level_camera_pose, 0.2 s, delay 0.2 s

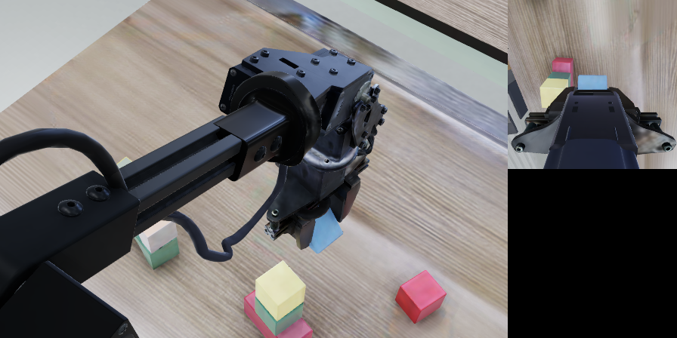R 49 482 291, -1 100 1, 75 0 66, 29. Camera 603, 0 82 57, 100 0 0
R512620323499600501575500566029

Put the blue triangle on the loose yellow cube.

R507620315500600501577499564019
